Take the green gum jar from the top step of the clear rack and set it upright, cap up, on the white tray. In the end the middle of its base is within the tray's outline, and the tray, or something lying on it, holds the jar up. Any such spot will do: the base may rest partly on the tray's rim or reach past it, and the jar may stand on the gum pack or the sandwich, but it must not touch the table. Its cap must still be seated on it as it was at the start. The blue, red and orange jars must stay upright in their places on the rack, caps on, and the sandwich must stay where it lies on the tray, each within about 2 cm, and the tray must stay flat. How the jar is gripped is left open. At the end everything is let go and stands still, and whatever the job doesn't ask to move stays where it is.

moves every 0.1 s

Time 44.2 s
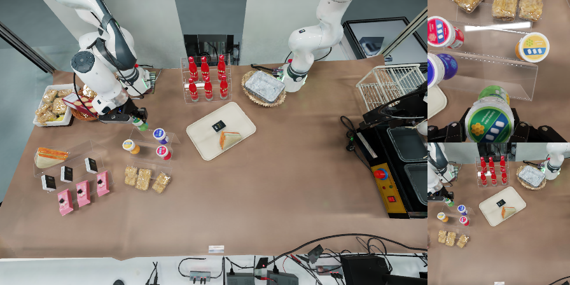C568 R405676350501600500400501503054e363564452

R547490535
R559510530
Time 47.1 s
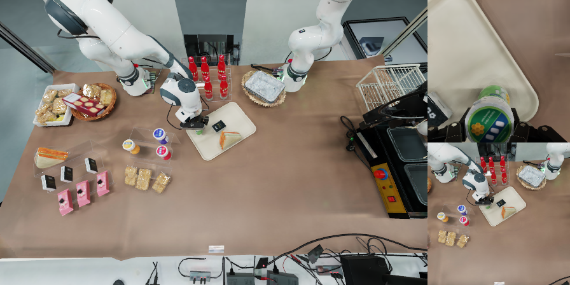C568 R468722363499600500400499503054e389580406

R502507499
R502507499
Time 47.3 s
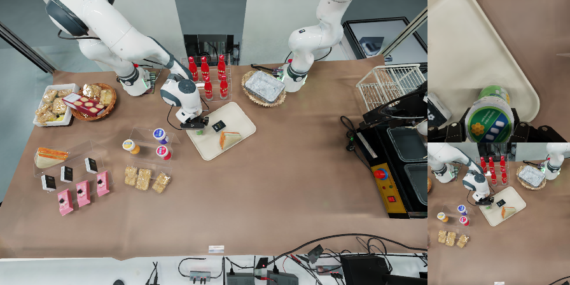C568 R469724363499600500400499503054e390581405

R501505500
R501504499
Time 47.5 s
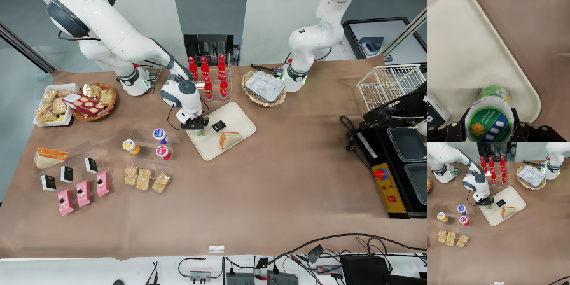C568 R469725363499600500400499503054e390581405

R501504499
R501504499
R500500500
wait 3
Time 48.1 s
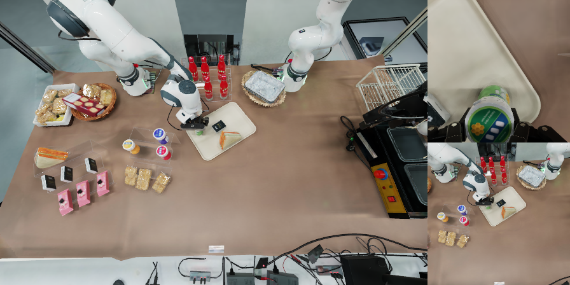C568 R469725363499600500400499503054e390581405

R500500500500500500534
R500500500500500500534
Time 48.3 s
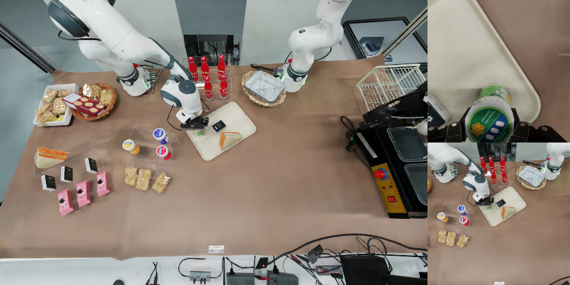C568 R469725363499600500400499503057e390581405

R500499500500500500534
R500499500500500500527
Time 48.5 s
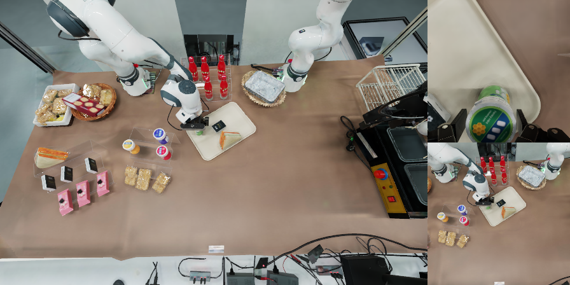C568 R469725363499600500400499503069e390581405

R500493500500500500519
R500486501500500500510
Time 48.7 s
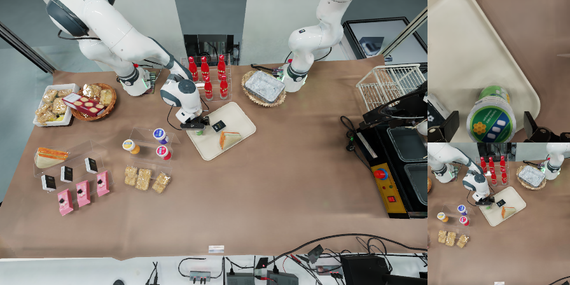C568 R469723363500600500400500503087e389580406

R500471501
R500461502
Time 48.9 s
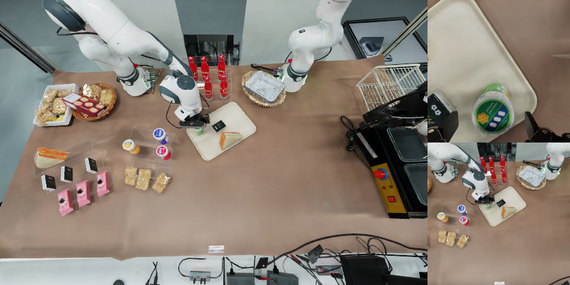C568 R469716362500600499400500503088e387577409

R500459501
R499463502
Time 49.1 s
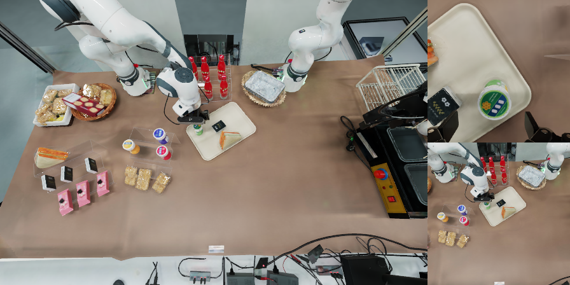C568 R469707363500600499400500503088e385574414

R500477501
R500486501
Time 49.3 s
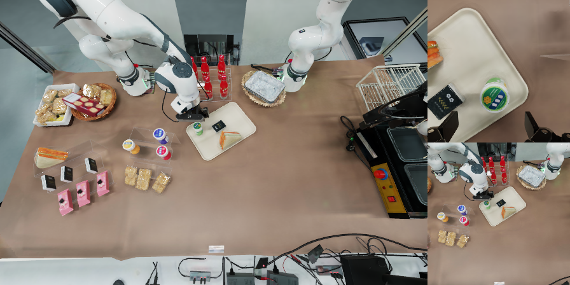C568 R469703363500600499400500503088e383572417

R501496501
hold
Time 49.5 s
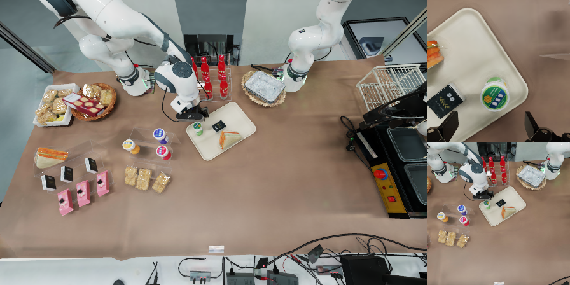C568 R469702363500600500400500503088e383572417

hold
hold
hold
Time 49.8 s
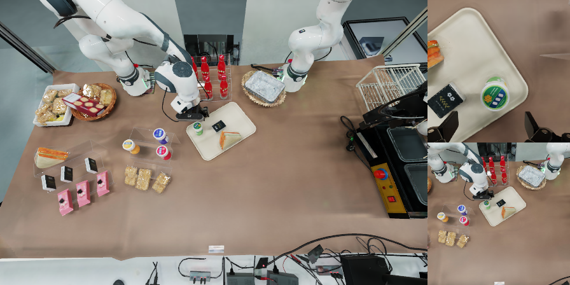C568 R469702363500600500400500503088e383572417

hold
hold
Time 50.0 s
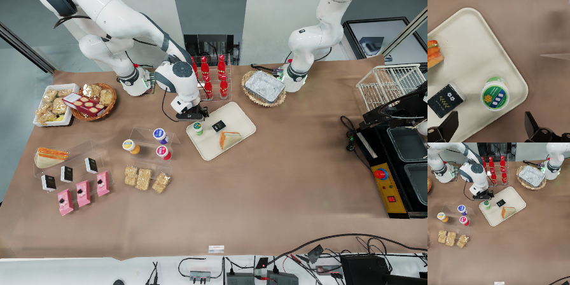C568 R469702363499600500400499503088e383572417

hold
hold
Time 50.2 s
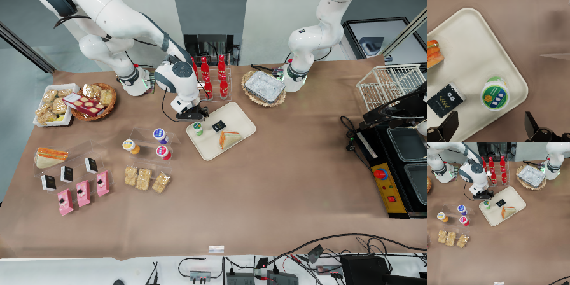C568 R469702363499600500400499503088e383572417

hold
hold
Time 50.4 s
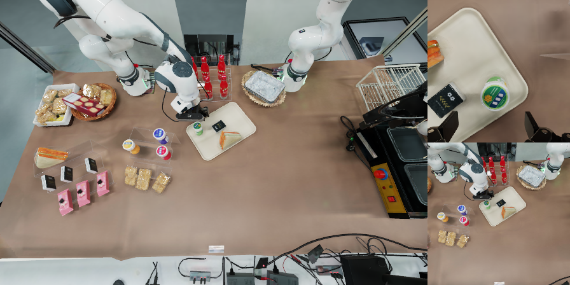C568 R469702363499600500400499503088e383572417

hold
hold
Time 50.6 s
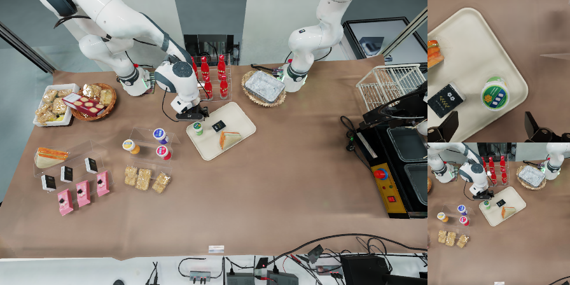C568 R469702363499600500400499503088e383572417

hold
hold
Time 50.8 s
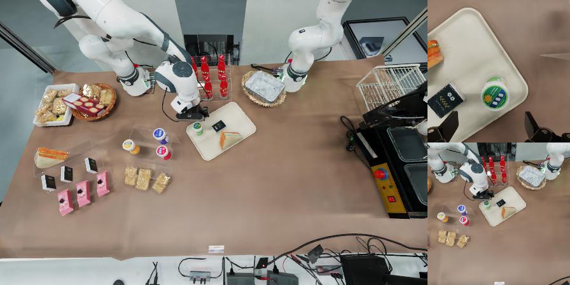C568 R469702363499600500400499503088e383572417

done
